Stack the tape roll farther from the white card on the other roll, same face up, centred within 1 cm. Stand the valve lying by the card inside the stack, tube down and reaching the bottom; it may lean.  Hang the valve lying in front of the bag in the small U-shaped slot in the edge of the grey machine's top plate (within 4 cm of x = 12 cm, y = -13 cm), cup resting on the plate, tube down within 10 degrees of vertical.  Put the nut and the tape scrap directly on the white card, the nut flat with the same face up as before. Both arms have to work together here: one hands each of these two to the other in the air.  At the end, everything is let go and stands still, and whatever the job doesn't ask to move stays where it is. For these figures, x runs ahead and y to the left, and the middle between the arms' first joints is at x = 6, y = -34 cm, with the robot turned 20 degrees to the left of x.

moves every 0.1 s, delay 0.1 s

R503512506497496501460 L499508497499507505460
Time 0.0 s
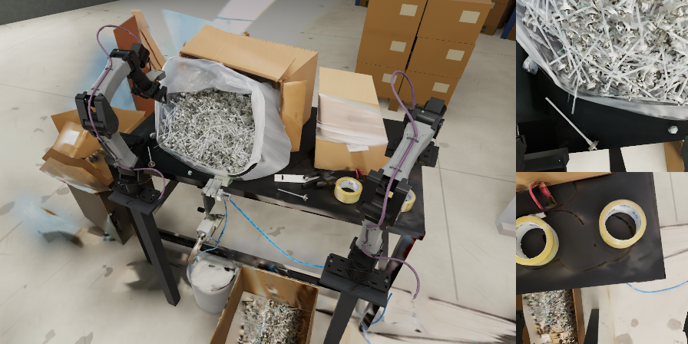C542 R621667447523587544590498457090 L395670549519589542591500459090

R506524513495493501460 L498516493498513510460
R511545523490487502471 L496527489497523518476
R514558531488482503492 L494533486497531524500
R517566538487478503500 L493536483498538527500
R517568541488475502500 L491537483498542528500
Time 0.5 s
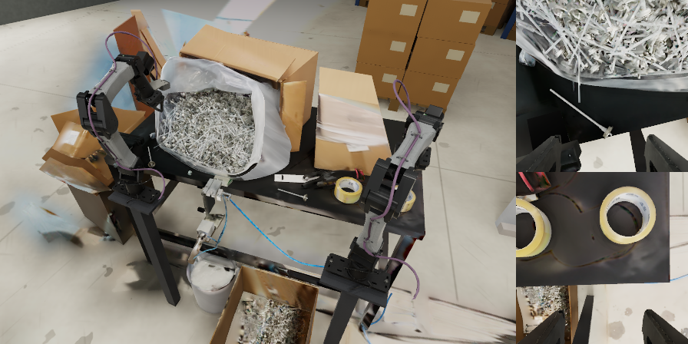C542 R626681453515593534594497467043 L394680545512594532580510441048

R516567542488473502500 L490537483498544529500
R514565541488473502500 L490537485498545529500
R511555536490476502500 L490537485497546528500
R511542533493478501500 L489535486496546528500
R508523524497483500500 L489534487495546527500
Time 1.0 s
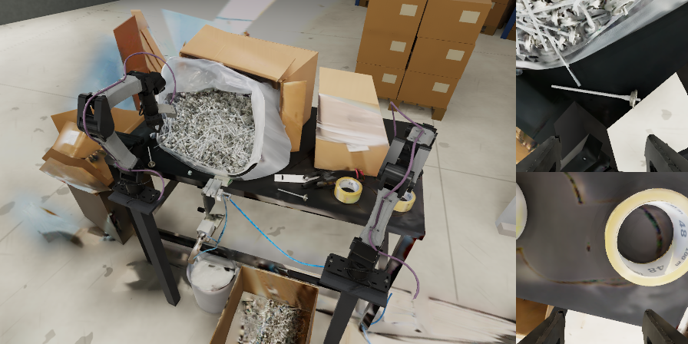C542 R633711467501598517600500495043 L392698537495597522531522408048

R505514517498487500500 L490534488494546527500
R501505509499492500500 L489535487493545527500
R498501505499495500500 L489536487492545527500
R497500502499496501500 L489534488491544526500
R496499501499497501500 L490532490489544526500
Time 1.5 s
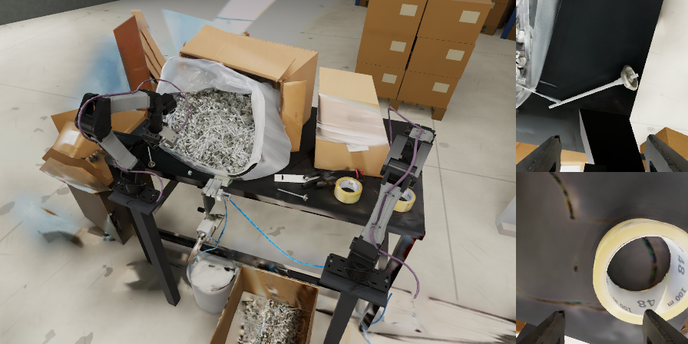C542 R635716472500599516600499506043 L389715530476595520471512405048

R497499501 L491528492489540524500
R497499501 L492526493490536523500
R496500501 L492518494492528518500
R496502499 L493512496494521514500
R496502497 L494505499497513509500
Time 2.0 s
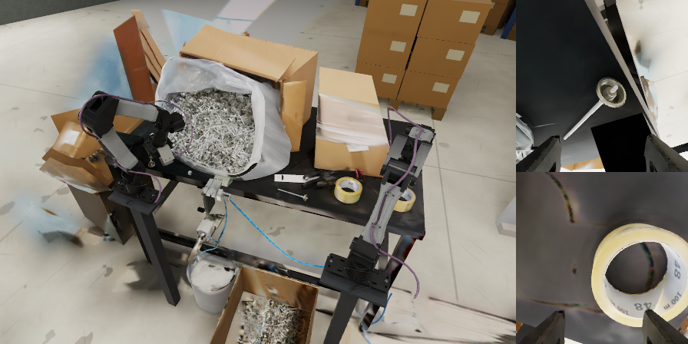C542 R635716473500599517600498508043 L387726526462590522434490426048

R498501498 L495502499498508507500
L495500498498505505500
L495499497497503505500
L494500495497503505500
L494500495497502505500
